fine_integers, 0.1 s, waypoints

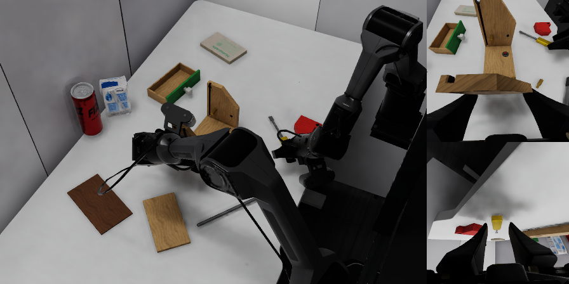R 190 -74 24, 45 -41 -79, 67 74 0, 37. L 396 76 67, -4 -67 -74, -100 6 0, 88. Camera -14 731 1023, 30 -57 -77, -89 -46 0
18960,-7361,2414,9072,23441,-3032,3704,39639,7553,6663,17347,-18380,6631,8797

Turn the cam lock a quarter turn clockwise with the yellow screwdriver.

19277,-7977,1507,9064,23380,-3172,3707,39640,7552,6663,17426,-18290,6691,8142
